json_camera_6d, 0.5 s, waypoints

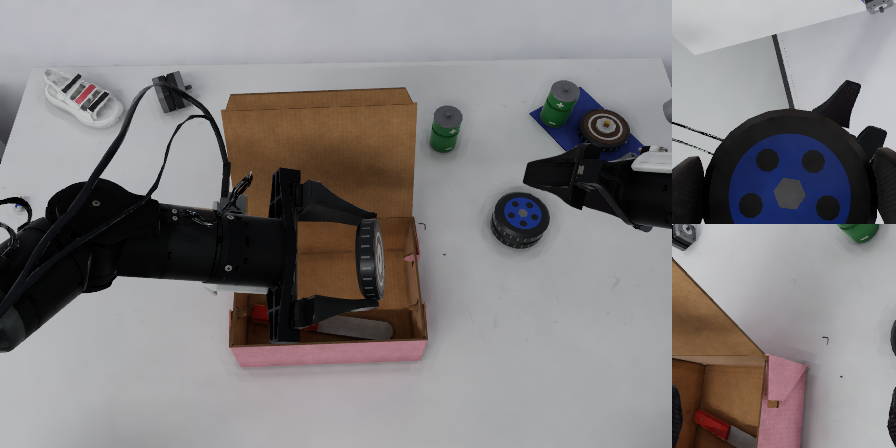R 224 -37 586, -56 -14 82, 79 20 57, 85. L 20 31 525, 90 11 41, -2 -96 29, 70. Camera 706, -2 -49 -87
{"right": {"position": [0.224, -0.037, 0.586], "rotation": [0.247, -0.969, 0.002, 0.794, 0.204, 0.573], "gripper": 0.085}, "left": {"position": [0.020, 0.031, 0.525], "rotation": [-0.425, 0.266, 0.865, -0.017, -0.958, 0.286], "gripper": 0.070}}

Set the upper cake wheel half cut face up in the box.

{"right": {"position": [0.173, -0.004, 0.537], "rotation": [0.346, -0.928, 0.136, 0.629, 0.337, 0.701], "gripper": 0.087}, "left": {"position": [0.045, 0.032, 0.489], "rotation": [-0.265, 0.447, 0.855, 0.005, -0.886, 0.464], "gripper": 0.029}}
